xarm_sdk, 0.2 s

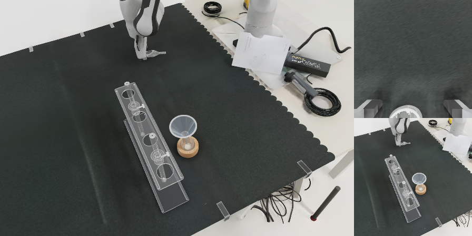R 461 -244 18, -9 4 -100, -39 -92 0, 64. Camera 705 761 793, -22 -57 -79, -90 42 -6
arm.set_servo_cartesian([460.6, -243.7, 17.9, -179.9, 5.6, -23.1])
arm.set_gripper_position(699)

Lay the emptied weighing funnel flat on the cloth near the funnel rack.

arm.set_servo_cartesian([444.6, -231.3, 20.3, -180.0, 5.4, -23.1])
arm.set_gripper_position(707)
